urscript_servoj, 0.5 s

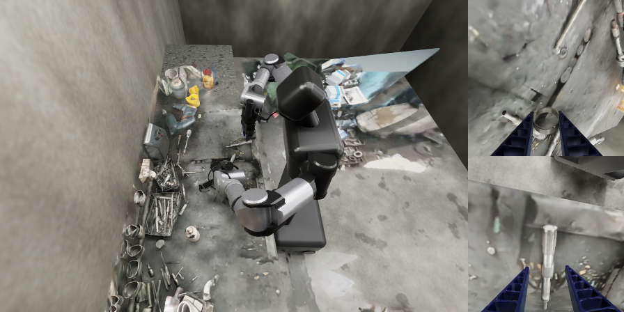R joints -48 -83 43 -143 -78 84 143, 241 -229 59, 0 0 -100, -33 94 0, 43. L joints 78 155 73 -115 80 17 -32, 398 9 76, 30 -57 -77, 55 -55 62, 30. Camera 292 610 1080, 1 -57 -82, -100 -3 0
servoj([-0.8292, -1.4548, 0.7513, -2.5004, -1.3626, 1.4647, 2.5041]) # right
rq_move(150) # right
servoj([1.3649, 2.7099, 1.2764, -1.9989, 1.3917, 0.2976, -0.5579]) # left
rq_move(182) # left

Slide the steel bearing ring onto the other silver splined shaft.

servoj([-0.7766, -1.4616, 0.7001, -2.5099, -1.3615, 1.4709, 2.5199]) # right
rq_move(146) # right
rq_move(255) # left
